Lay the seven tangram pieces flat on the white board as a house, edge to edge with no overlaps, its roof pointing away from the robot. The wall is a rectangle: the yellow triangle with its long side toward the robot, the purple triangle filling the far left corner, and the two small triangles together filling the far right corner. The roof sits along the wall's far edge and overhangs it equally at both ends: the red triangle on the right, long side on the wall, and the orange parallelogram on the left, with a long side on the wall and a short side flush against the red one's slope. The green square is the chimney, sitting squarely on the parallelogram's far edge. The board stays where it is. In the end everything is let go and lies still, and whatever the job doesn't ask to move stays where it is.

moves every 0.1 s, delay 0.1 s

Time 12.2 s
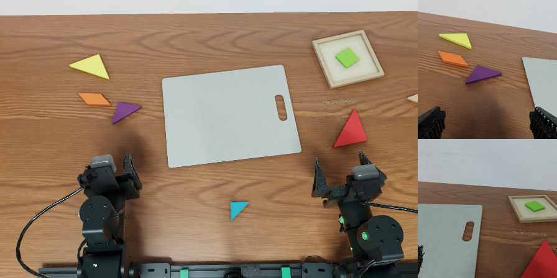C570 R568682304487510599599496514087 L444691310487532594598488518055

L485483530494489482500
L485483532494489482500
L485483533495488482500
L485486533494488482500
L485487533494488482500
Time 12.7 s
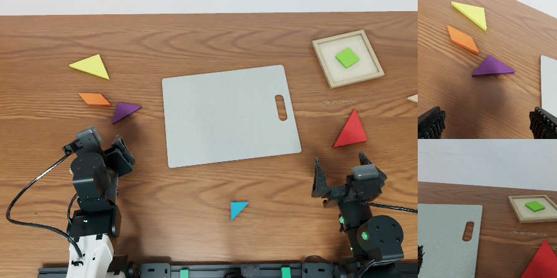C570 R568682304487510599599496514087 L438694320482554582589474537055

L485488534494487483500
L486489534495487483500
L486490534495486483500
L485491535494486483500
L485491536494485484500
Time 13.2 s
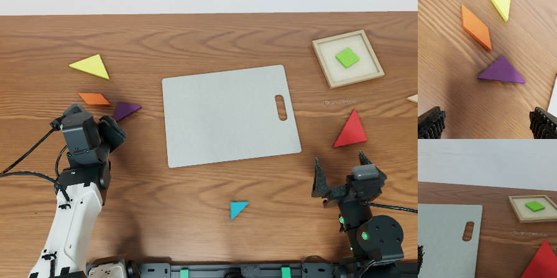C570 R568682304487510599599496514087 L433697330482573566575466557055

L484492536494484484500
L484493536494484485500
L484495536494483485500
L484496537494483486500
L484498537494482487500
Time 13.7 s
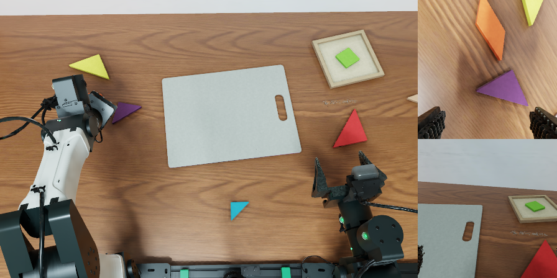C570 R568682304487510599599496514087 L428700340485586549557467575055

L483499537494482487500
L483501536494482488500
L482502536493481489500
L483503536493481489500
L482504537493480490500
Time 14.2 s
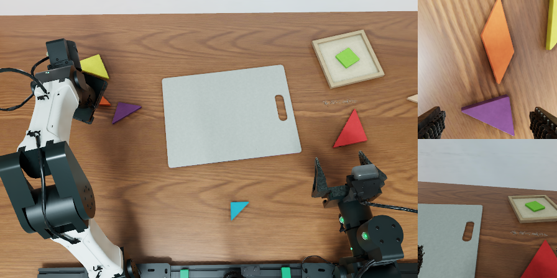C570 R568682304487510599599496514087 L422706352490596526532478592055

L483505535493481491500
L484504532495483493500
L488501524499487495500
L490502519500489496500
L492503515499491497500
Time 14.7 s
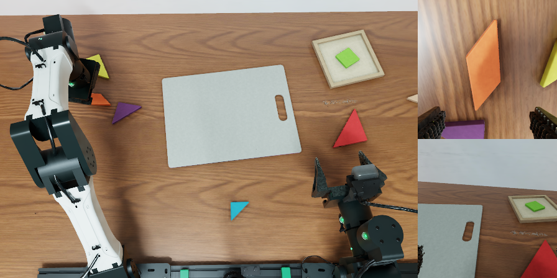C570 R568682304487510599599496514087 L418710361495599513514488598055

L492505514499492497500
L494506509499494498500
L495505506500496498500
L495504505500497499500
L495503505
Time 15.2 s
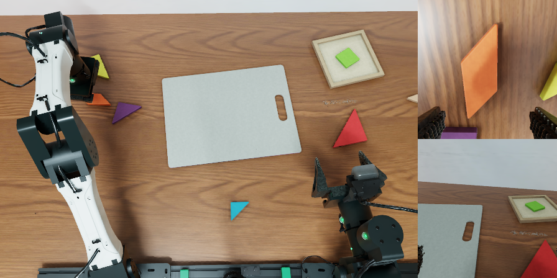C570 R568682304487510599599496514087 L417713363496600508509492599055

L495504504
L495504504501498499500
L496503502
L496503502
L496502502
L496502502
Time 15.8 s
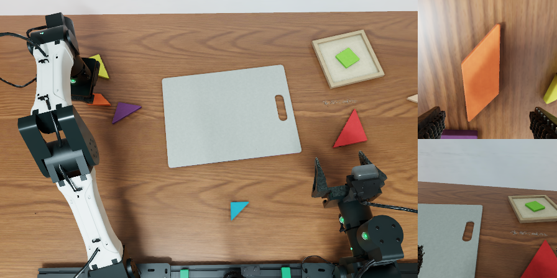C570 R568682304487510599599496514086 L417714362497600507508493599055

L496502502
L496502502
L496502503
L497500503
L499498503
L500496503
L500497502
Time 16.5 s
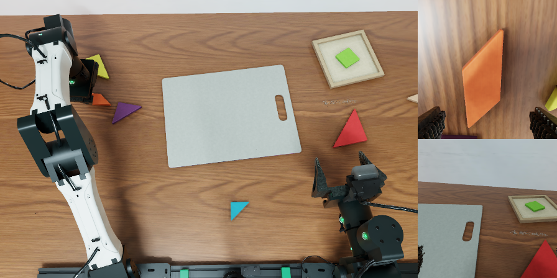C570 R568682304487510599599496514086 L416715363498600507507493600055

L500497502
hold
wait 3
L502508500498500500500
L503514500
L504519500497501499500
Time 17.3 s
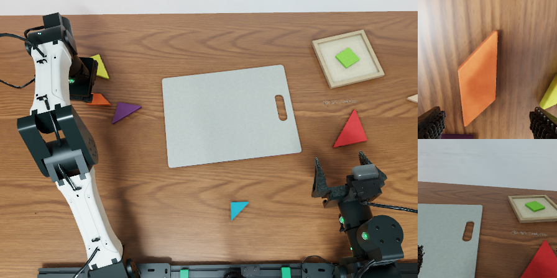C570 R568682304487510599599496514086 L416715363497600508506492599055

L505519498496501499500
L505518498496501499500
L505515499497501499500
L505512500
L506511500498501500500
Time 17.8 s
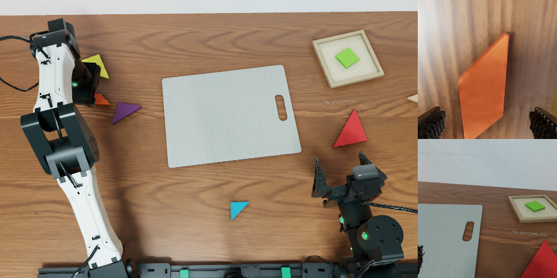C570 R568682304487510599599496514086 L416721363499600504506496600055

L505510500
L505512500
L505512500498501500500
L505511498
L505510498
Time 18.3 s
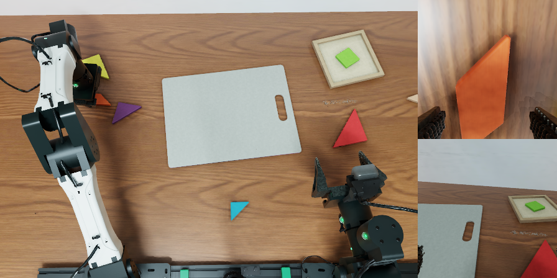C570 R568682304487510599599496514086 L416723363499600503506497600055

L505507499
L505506499
L505506499
L504506499
L504506499
L504505499
L504503499
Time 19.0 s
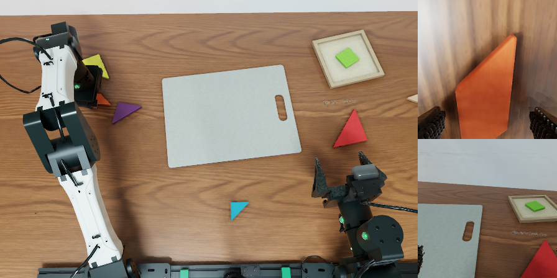C570 R568682304487510599599496514086 L416724362499600502506498600055

L502502499
L501502498
L500502498
L500502497
L500501498
hold
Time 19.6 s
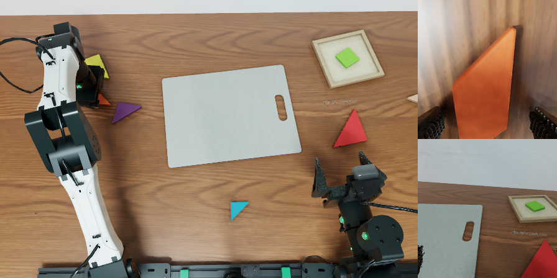C570 R568682304487510599599496514086 L417725362499600502507498600055

hold
hold
R498498501500499503500 L500499500500500500468
R496497501500497507500 L499499500500500500468
R491494511499495512469 L499499500500500500485
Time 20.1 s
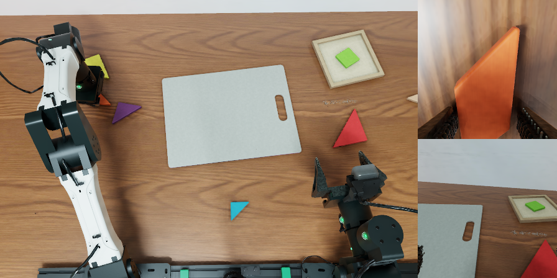C570 R567682304486510599599497514086 L417725362499600502507498600035

R485491521499492516469 L499499500500500500490
R483498517494489520485 L500499500500500500490
R483499507492488522500 L499499500500500500491
R483486498496487524500 L499494501501500500490
R481478496498487525500 L499489503502500500490
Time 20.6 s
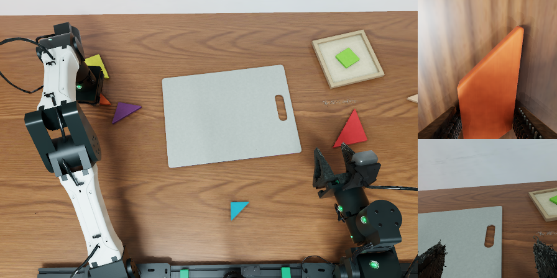C570 R563682309474511596595521523056 L417725362499600502507498600033

R482475494498487526500 L499475507506500501490
R482473492498487526500 L498461510509500502490
R483474495498487524500 L497447512512500503490
R483474498498486521500 L496433515516500504490
R485478500498488517500 L496430515516500505490
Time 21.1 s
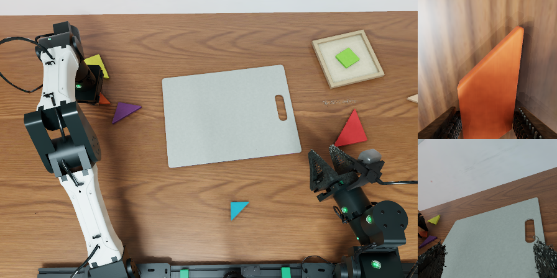C570 R557678307459506591581549533056 L417721363498600505507495600033

R484480501495487517500 L504439507517500503490
R484479502495486518500 L511453499516500500490
R484479503494486519500 L522460487516501497490
R483481502492485519500 L532462482518502495490
R486483501494488515500 L529465485515502495490
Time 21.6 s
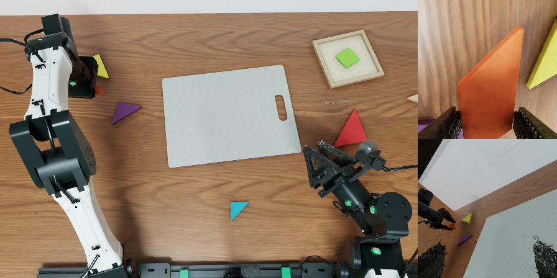C570 R552676308444505583562568538056 L421709361498597523507477597033

R488482502495488513500 L531464484515502494490
R488482502495488513500 L532466484517503494490
R489483503495488511500 L532468481516503494490
R489484502494488511500 L535466481517504493490
R489483502494487511500 L536466481519504492490
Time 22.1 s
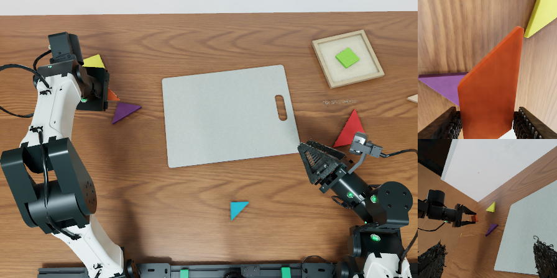C570 R548675309433503574545581537056 L432701354505591541508459591033

R490483502495488510500 L533469481516504492490
R489485502494487510500 L534470480516506492490
R488485502493486510500 L536470480517507492490
R490486503493488509500 L533473480515506492490
R489487502493487509500 L535472480516507492490
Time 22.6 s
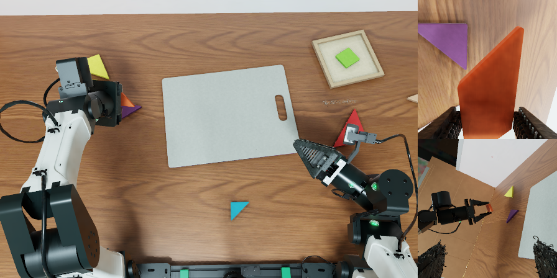C570 R544674310423502564530590533056 L444695347514582556509443582033

R488486502493485509500 L536472479517508491490
R489488502493486508500 L533476479514508492490
R489489501491486507500 L534475478514509491490
R488489501490485507500 L536476478516511491490
R490488501493487506500 L532478479514510492490
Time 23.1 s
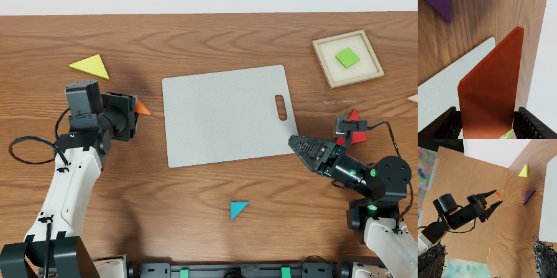C570 R541673311414501550514596522056 L457689339528567569510427567033

R490490501492485505500 L533478478513511492490
R488491501490484505500 L535478477514512491490
R489490501493486504500 L531480479512511493490
R489491500493485504500 L532480477512512492490
R489492500492484504500 L535480476514513492490
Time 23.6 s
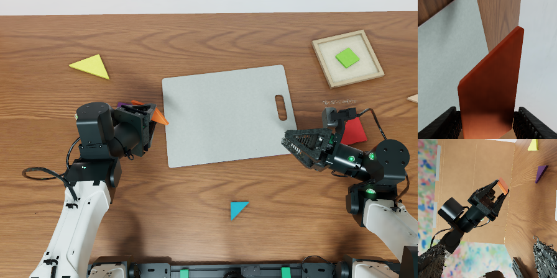C570 R538672311407501536505599511056 L469684332542553574510417554033

R490493500493487503500 L529483478511512493490
R491493499493488502500 L530483476511513492490
R491493499494488502500 L533482475513515492490
R493493501496490501500 L528485478510513493490
R484495496498490500500 L529485476510514493490
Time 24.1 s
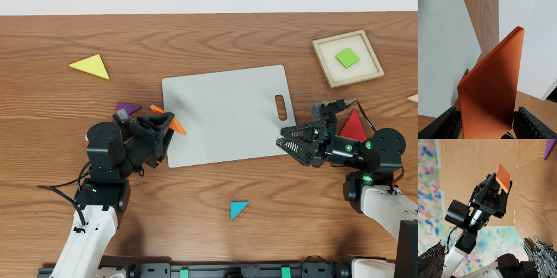C570 R535672312403500524501600501056 L479680325556539573510409540033

R474493492501490500500 L532484474512516492490
R478493494503492500500 L526486478509513494490
R482492496504495500500 L527488476508515494490
R482492497504496500500 L530486474511517493490
R482492497504496500500 L536485469512520492490
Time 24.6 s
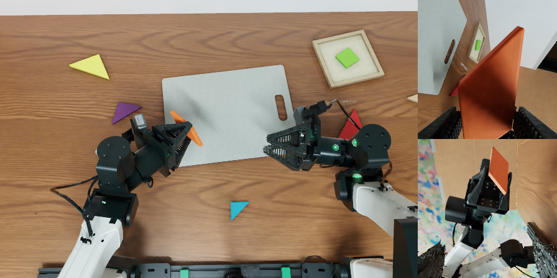C570 R527673307401501511501600496056 L491676317572523565508404525033

R485491499505497500500 L536488467511521492490
R491491503506499500500 L535491468510521493490
R495490504506500501500 L531495471507520494490
R497490505506501501500 L523498477504516496490
R497491505505501500500 L519498479504514497490
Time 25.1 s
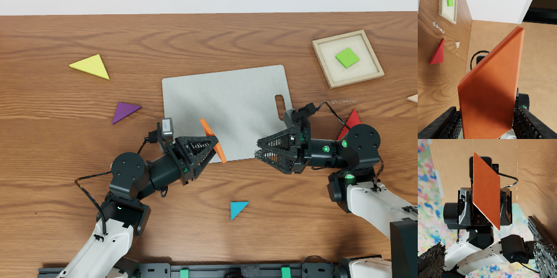C570 R524672305400501508500600497056 L505672308588507547503401510033

R498494505503500500500 L517497481505513497490
R498492505505500500500 L515497482505512497490
R498491504506500501500 L512498484503510498490
R498495502504500500500 L510498486502508498490
L509496487503507498490
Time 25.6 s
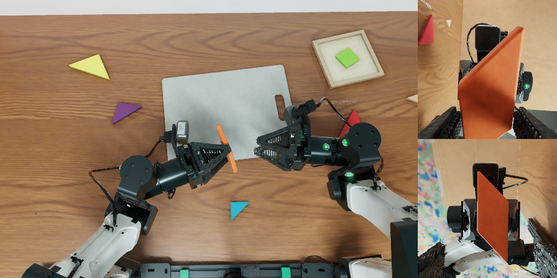C570 R523670306400500508500600500056 L510671303593502536501400505033

L508497488503507498490
L507497489503506498490
L506498489503506499490
L506498489503506499490
L504497491503504499490
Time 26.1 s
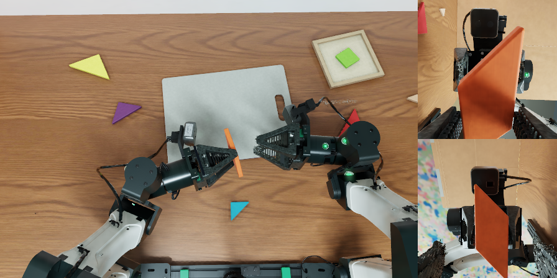C570 R523671307400501509501600500056 L513671302595500531499400503033

L502497493502503499490
L501497494502502499490
L500497494502502499490
L500497494
L500497494
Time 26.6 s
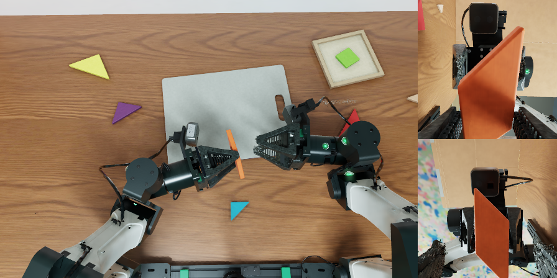C570 R523671307400501509501600500056 L514671301596499529499400502033

L500497495
L500496496
L500496498
L500496499
L500497499
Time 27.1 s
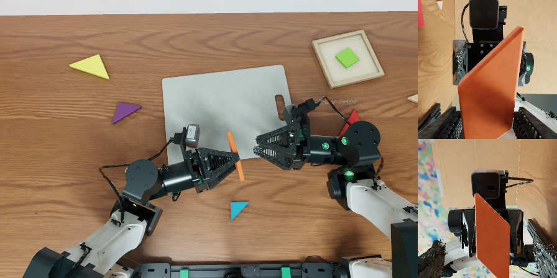C570 R523671307400501509501600500056 L514671300596499528498400501033

L500498500
hold
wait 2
R492500498
R485499496499500501500
R482499496
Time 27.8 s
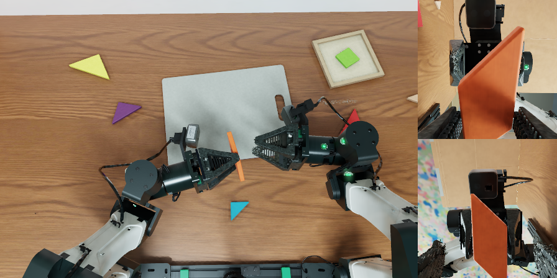C570 R520671305400501507501600500056 L514670299596498528498400501033

R486500499
R489501501498502501500
R491501501
R492502501497502500500
R495503502497502500500
